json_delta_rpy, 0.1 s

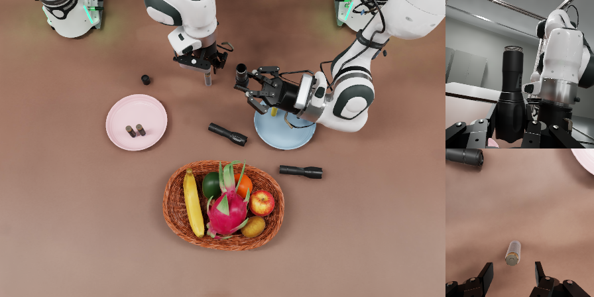R 247 -36 87, -2 0 -100, -26 -97 0, 58. L 384 68 244, -23 -93 27, -94 29 19, 38. Camera 856 33 1050, -33 -2 -94, 0 100 -2

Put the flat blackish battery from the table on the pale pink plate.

{"right": {"grip": 0.66}, "left": {"grip": 0.00}}
